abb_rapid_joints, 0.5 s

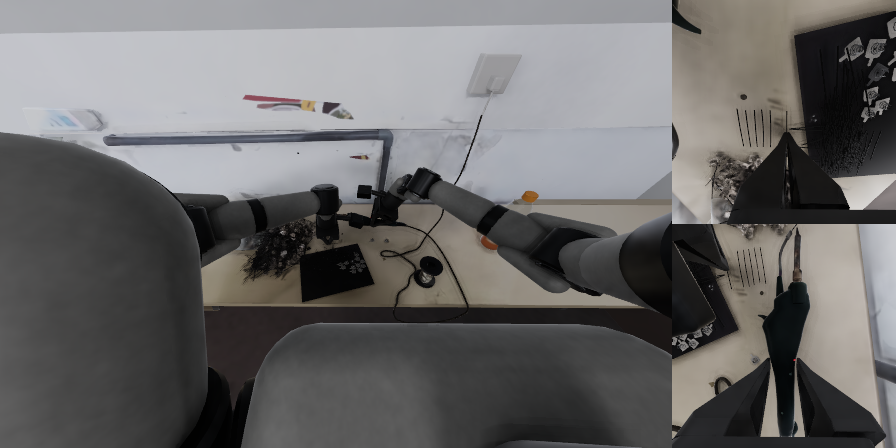R joints -35 28 -41 -91 -11 40 -65, 569 -65 48, 7 41 -91, 99 -16 0, 31. L joints -46 28 -64 -92 -17 55 -66, 505 88 14, -2 -2 -100, -100 -8 2, 0. Torso joints 560. Base. Camera 63 61 559, 69 0 -72, 0 -100 0
T_ROB_R: MoveAbsJ [-35.0,28.2,-40.6,-91.0,-11.5,39.5,-65.1], vmax, fine, tool0;
T_ROB_R: g_MoveTo 31.3;
T_ROB_L: MoveAbsJ [-46.1,28.0,-64.0,-92.3,-16.9,55.2,-65.9], vmax, fine, tool0;
T_ROB_L: g_MoveTo 0.3;
Set_torso [560.0];
Set_base [0.0,0.0,0.0];

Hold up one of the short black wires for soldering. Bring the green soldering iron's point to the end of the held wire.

T_ROB_R: MoveAbsJ [-35.8,38.3,-42.6,-108.3,-6.0,54.5,-63.0], vmax, fine, tool0;
T_ROB_R: g_MoveTo 0.0;
T_ROB_L: MoveAbsJ [-41.9,27.6,-55.4,-95.2,-12.2,67.1,-60.4], vmax, fine, tool0;
T_ROB_L: g_MoveTo 0.0;
Set_base [-0.1,0.0,0.0];
